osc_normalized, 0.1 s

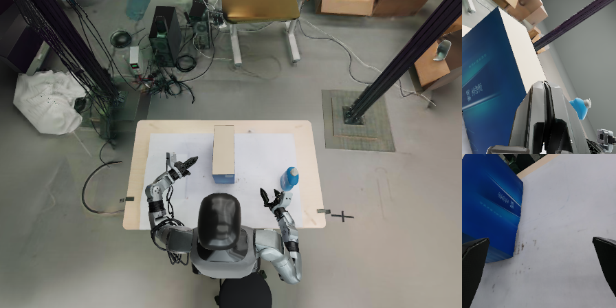R 229 -192 116, 87 34 -35, 8 -80 -59, 82. L 337 137 224, 68 -72 -11, -40 -50 77, 0. Camera -17 -9 1191, 37 0 -93, 3 -100 2

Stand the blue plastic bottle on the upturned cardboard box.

[-0.018, -0.028, 0.001, -0.048, -0.017, -0.007, -1.00, 0.006, 0.001, 0.024, 0.029, -0.031, -0.011, 1.00]
